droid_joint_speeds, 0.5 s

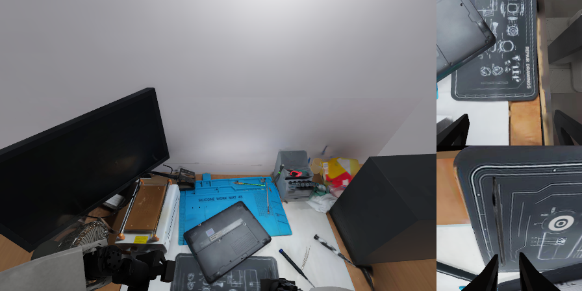R joints -30 -50 90 112 80 2 63, 325 -128 45, 34 -1 -94, 5 100 0, 20. L joints 33 76 -79 -120 18 21 34, 310 207 167, 0 -50 -87, -100 1 0, 81. Torso joints -177. Base. Camera 157 61 875, 71 -1 -71, 0 -100 2

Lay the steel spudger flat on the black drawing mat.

[-0.02, -0.03, -0.02, 0.08, -0.02, 0.01, 0.04, 0.76, 0.00, 0.00, 0.00, 0.00, 0.00, 0.00, 0.00, 0.09, 0.000, 0.000, 0.000, 0.000]
